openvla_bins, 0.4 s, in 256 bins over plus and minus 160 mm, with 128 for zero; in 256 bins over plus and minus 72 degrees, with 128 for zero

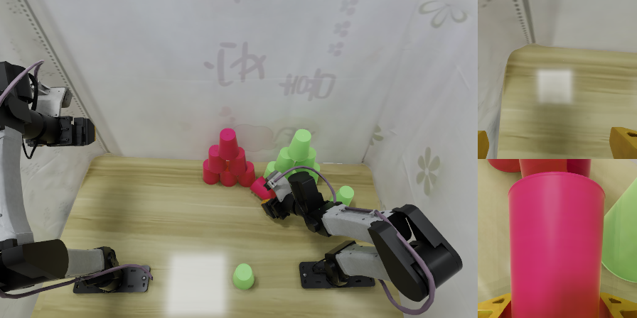R 103 122 916, -51 -6 86, 71 -59 38, 46. L -401 -57 690, -1 6 100, 100 -4 1, 74. Camera 860, 0 -54 -84

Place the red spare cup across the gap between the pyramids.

140 127 100 128 128 128 121 128 128 128 128 128 128 204
